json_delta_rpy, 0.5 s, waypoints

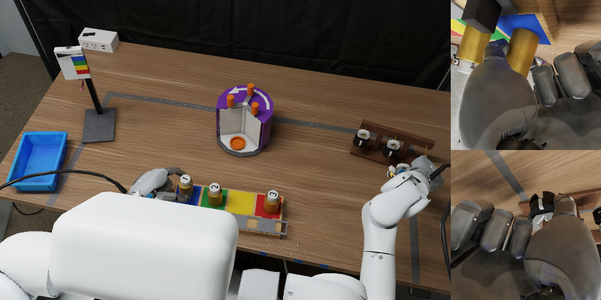R 538 -475 101, 39 18 -90, -41 91 1, 40, tips -23 -131 245, -20 -183 246, -3 -139 141, 17 -141 135, 35 -148 125. L 416 111 51, 26 -62 -74, 92 39 0, 36, tips -61 143 224, -62 192 226, -30 149 127, -9 151 124, 10 157 116. Camera -168 -104 1093, 58 10 -81, 17 -98 0

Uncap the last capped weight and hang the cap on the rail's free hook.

{"right": {"position": {"x": 17.2, "y": -47.8, "z": -4.6}, "rotation": {"roll": -0.3, "pitch": 0.3, "yaw": -5.6}, "grip": 0.00, "thumb": {"thumb_x": 0.2, "thumb_y": 0.0, "thumb_z": 0.0}}, "left": {"position": {"x": 0.4, "y": 0.7, "z": 0.2}, "rotation": {"roll": 0.1, "pitch": 0.0, "yaw": -0.1}, "grip": 0.00, "thumb": {"thumb_x": -0.4, "thumb_y": -0.8, "thumb_z": 0.2}, "ring": {"ring_x": 0.0, "ring_y": 0.1, "ring_z": -0.1}}}
